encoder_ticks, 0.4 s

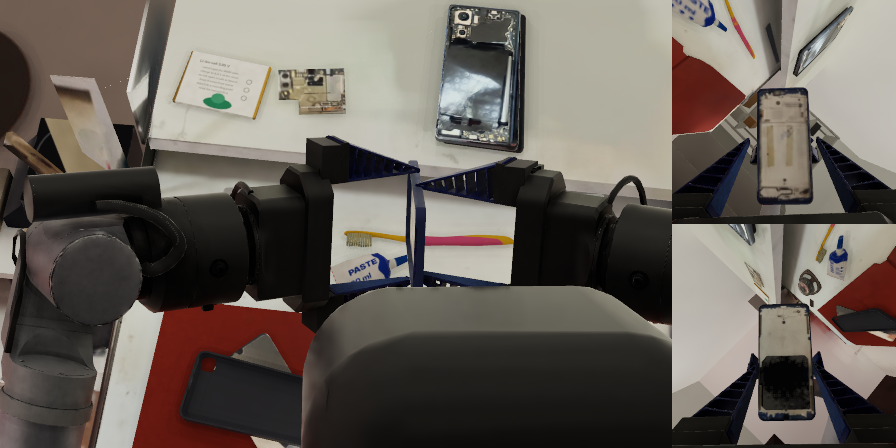R joints -38 -75 50 -117 -150 17 -45, 383 -49 226, 40 85 -35, -71 5 -70, 76. L joints -22 16 -2 -110 74 74 8, 393 -30 216, 29 -89 -36, 70 -5 71, 98. Camera -43 40 1071, 46 -1 -89, -3 -100 0
1618,1190,2621,721,343,2241,1541,76,1796,2227,2024,792,2889,2893,2138,98

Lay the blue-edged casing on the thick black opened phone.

1520,1169,2684,741,403,2274,1576,60,1808,2313,2027,759,2944,2879,2130,98
